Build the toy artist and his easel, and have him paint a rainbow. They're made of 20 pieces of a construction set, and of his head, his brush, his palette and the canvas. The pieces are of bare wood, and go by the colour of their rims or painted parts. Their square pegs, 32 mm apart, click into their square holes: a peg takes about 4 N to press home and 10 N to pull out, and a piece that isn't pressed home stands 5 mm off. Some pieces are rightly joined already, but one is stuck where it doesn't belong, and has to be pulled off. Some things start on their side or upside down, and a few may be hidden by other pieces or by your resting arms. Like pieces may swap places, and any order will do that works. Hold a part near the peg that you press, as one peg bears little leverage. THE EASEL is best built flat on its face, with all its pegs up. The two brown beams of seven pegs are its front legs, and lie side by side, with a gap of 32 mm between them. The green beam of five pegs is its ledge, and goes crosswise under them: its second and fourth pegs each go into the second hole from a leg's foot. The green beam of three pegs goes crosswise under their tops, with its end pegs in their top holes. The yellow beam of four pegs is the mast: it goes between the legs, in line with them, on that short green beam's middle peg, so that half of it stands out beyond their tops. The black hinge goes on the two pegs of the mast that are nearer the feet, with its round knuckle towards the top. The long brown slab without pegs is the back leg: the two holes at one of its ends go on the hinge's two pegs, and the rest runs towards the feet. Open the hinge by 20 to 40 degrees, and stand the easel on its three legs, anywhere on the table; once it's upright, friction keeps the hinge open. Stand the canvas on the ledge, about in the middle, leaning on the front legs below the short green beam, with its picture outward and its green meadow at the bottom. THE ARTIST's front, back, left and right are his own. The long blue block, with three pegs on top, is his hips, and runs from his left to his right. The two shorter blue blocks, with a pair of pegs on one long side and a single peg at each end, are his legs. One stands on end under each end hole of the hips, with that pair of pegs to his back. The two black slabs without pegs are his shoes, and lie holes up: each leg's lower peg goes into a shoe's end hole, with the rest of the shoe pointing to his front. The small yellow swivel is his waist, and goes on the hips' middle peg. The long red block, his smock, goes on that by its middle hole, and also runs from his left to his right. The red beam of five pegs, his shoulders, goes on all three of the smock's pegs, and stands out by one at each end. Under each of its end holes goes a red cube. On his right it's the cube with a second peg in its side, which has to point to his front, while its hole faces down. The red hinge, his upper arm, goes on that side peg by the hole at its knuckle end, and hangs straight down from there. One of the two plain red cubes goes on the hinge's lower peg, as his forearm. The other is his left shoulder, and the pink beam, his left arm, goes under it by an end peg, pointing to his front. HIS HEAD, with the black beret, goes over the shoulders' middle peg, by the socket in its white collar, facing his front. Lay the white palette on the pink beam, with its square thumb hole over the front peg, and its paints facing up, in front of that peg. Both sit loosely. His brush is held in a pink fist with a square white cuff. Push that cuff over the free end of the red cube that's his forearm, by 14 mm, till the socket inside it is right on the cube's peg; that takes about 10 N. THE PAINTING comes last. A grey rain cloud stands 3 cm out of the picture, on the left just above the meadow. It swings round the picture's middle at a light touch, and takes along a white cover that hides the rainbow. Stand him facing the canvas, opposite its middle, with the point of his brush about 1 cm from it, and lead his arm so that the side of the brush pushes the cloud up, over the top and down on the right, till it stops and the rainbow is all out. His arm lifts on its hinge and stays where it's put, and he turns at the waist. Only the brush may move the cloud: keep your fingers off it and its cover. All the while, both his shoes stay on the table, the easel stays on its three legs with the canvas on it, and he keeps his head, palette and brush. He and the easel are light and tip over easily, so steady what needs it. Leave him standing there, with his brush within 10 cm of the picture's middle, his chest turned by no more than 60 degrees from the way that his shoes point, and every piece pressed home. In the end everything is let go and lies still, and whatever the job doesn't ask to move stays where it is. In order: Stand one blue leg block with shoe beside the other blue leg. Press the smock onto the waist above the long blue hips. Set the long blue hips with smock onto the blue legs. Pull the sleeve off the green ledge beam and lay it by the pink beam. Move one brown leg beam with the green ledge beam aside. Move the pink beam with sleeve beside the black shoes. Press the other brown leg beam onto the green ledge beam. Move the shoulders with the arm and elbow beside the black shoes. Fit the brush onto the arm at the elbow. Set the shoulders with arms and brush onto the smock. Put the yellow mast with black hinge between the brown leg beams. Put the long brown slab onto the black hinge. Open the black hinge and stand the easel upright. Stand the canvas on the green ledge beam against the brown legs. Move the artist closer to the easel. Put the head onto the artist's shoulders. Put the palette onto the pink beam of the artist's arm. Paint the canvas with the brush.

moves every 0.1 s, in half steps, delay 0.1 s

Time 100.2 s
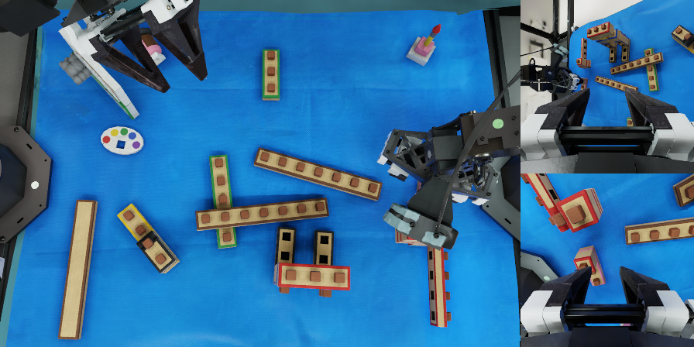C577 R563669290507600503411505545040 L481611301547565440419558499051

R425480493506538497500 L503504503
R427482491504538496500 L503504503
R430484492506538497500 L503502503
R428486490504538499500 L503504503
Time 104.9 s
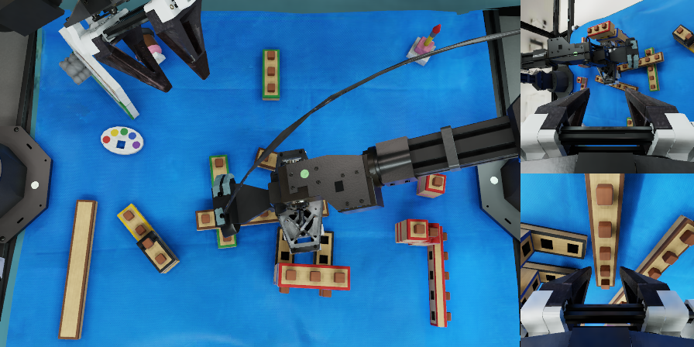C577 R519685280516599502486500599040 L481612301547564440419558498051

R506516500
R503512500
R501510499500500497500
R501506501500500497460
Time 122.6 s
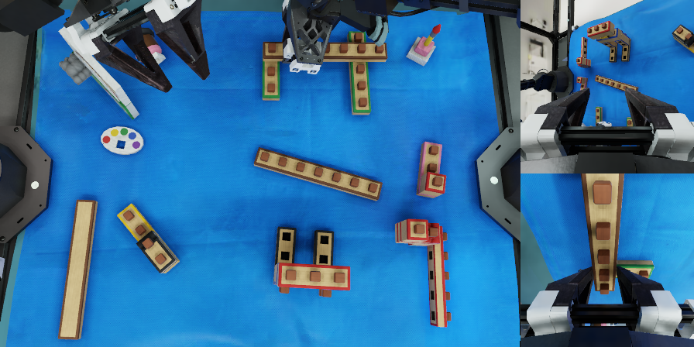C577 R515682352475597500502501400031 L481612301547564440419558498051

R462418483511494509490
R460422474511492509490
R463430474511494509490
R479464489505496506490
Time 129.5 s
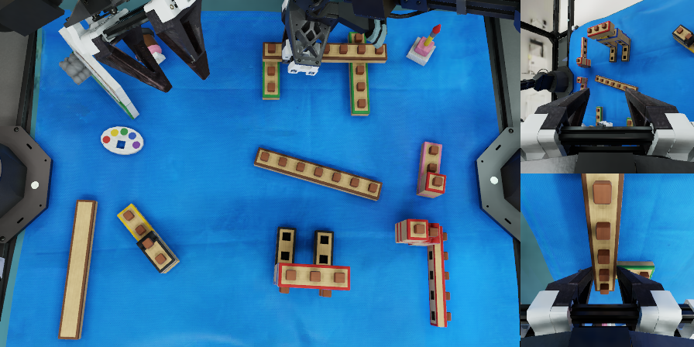C577 R514682352476597502500502400031 L481612301547564440419558498051

R503504497
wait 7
R500510494500500497490
R499520490
R506534483498498491490
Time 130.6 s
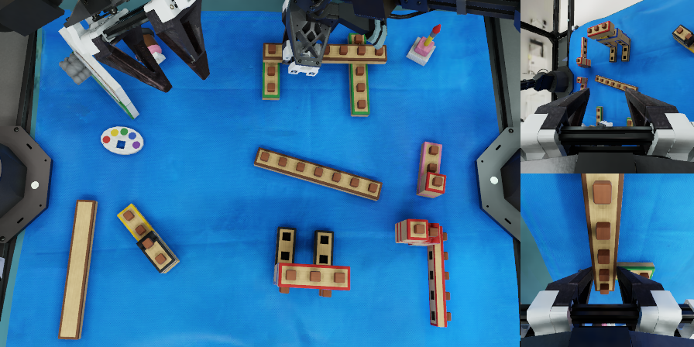C577 R515683352476597502500502400031 L481612301547564440419558498051

R516546479493498487490
R516550482493498487490
R518550484496498487490
R515548484495498488490
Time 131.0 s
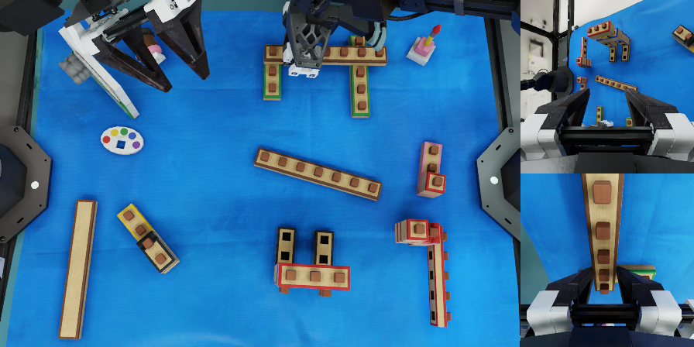C577 R515684352477597502500502400031 L481612301547564440419558498051

R515548481495498488490
R493510493500498500490
R473474503507498510490
R480482502504498507490
R489490500
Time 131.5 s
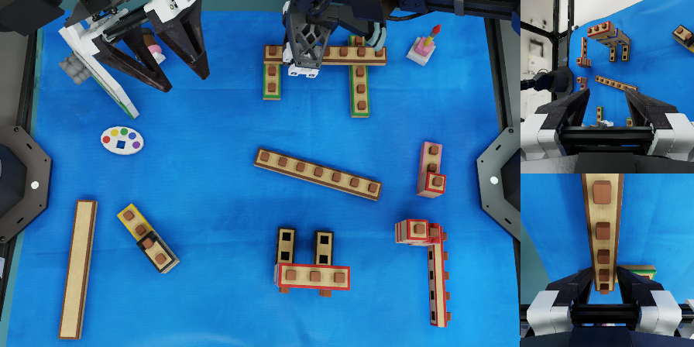C577 R515684352476597502500502400031 L481612301547564440419558498051

R493494498501500501490
R499498501
R497498500500500500518
R499500499500500500518
R496498498501500501515
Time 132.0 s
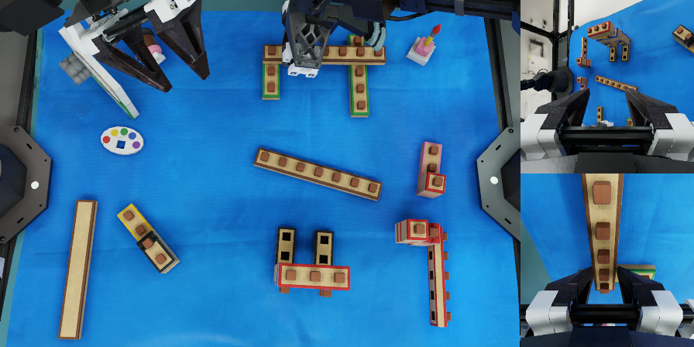C577 R514684352476597502500502400039 L481612301547564440419558498051

R497498500
R496496498
hold
R497498497
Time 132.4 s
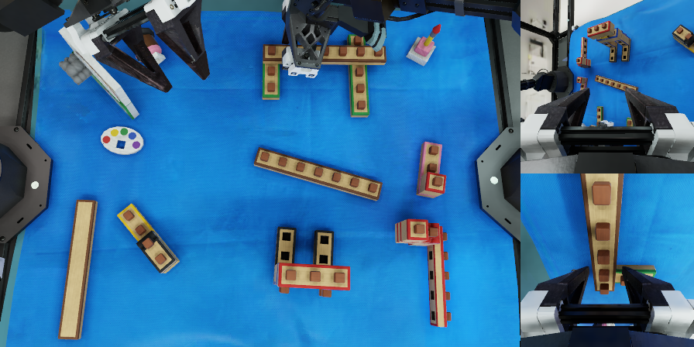C577 R515684352476597502500502400047 L481612301547564440419558498051

R497496500
R497498497
R496496498
R496496498
R497496497
R496496498
hold
R496496498
R496496498
R497496500
R496496498
R497496500
R499498499
R497496500
R497496497
R492498494
R486502491499498499500
R492480500501500501500
R496458504
R505444493504494502505
R509436478503488500505
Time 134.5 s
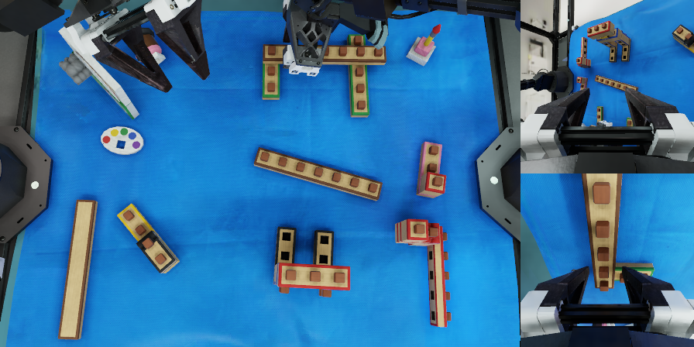C577 R515681352476597502501502400048 L481612301547564440419558498051

R510446461506476500500
R511462447507464499500
R510472437509456498500
R511474435509454498500
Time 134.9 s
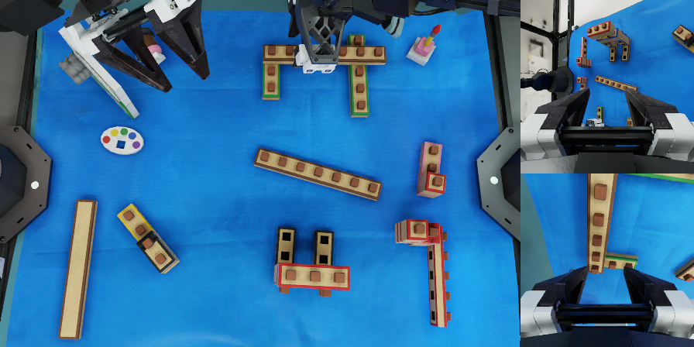C577 R517672347476597502515506401051 L481612301547564440419558498051

R514474438510454496500
R517474438510454496500
R518476437509454498500
R519478439510454499500
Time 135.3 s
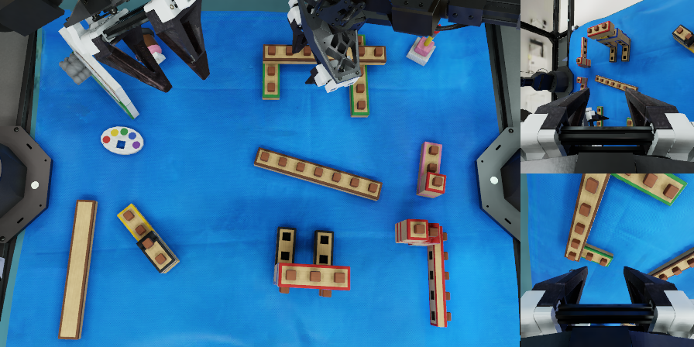C577 R520667337477597501542511410051 L481612301547564440419558498051

R522482441510454499500
R524484443510456496500
R525486444510456496500
R525488444510454496500
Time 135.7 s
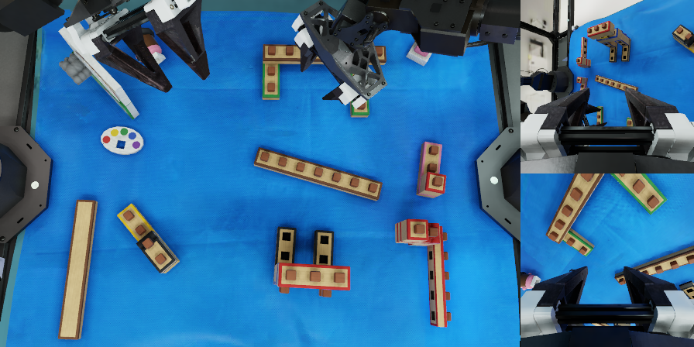C577 R525663328477597501564516425051 L481612301547564440419558498051

R526488446509454498500
R529490449510454496500
R532492449510454496500
R532492452510454496500
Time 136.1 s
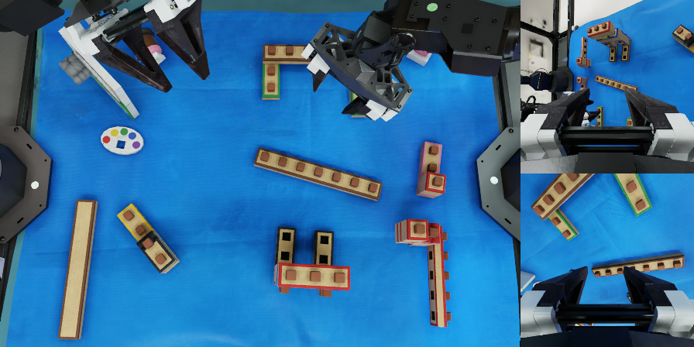C577 R530659319477597501582520447051 L481612301547564440419558498051

R534496455510456496500
R533498456510456496500
R534500457510454496500
R537500458510454496500
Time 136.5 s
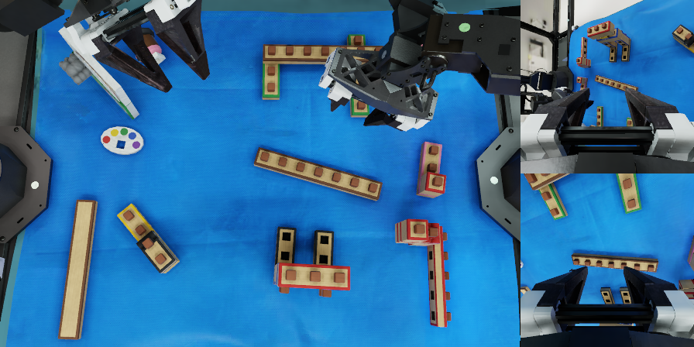C577 R536657312477597501594522472051 L481612301547564440419558498051

R537504460510456496500
R537504460510456496500
R536506462510454496500
R538506465510454496500
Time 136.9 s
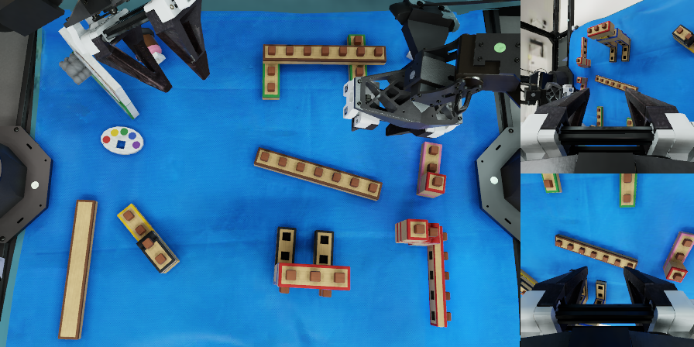C577 R543655306477597501597523500051 L481612301547564440419558498051

R540510466510456496500
R538510468510456496500
R539514469512454495500
R538514470512454495500
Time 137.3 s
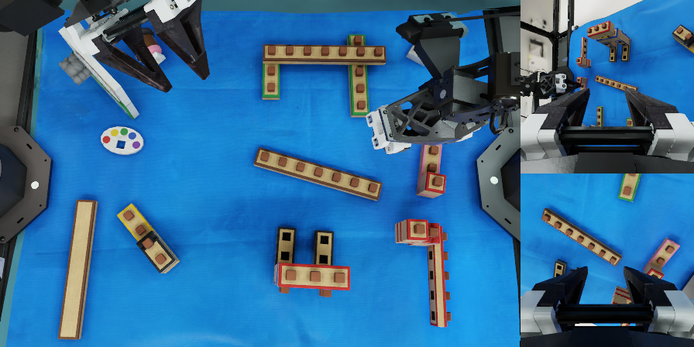C577 R551654300477597501594522528051 L481612301547564440419558498051

R539516472512454495500
R539516475512456495500
R541518476512456495500
R541518476510456493500
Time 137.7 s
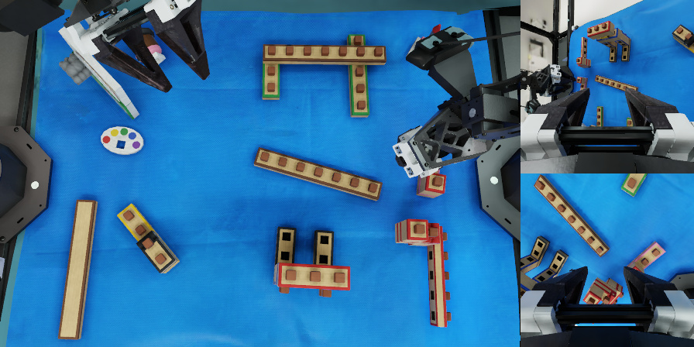C577 R558655296477597502582519553051 L481612301547564440419558498051

R539520478512454495500
R539522480513454493500
R538522482513454493500
R539522483513454493500
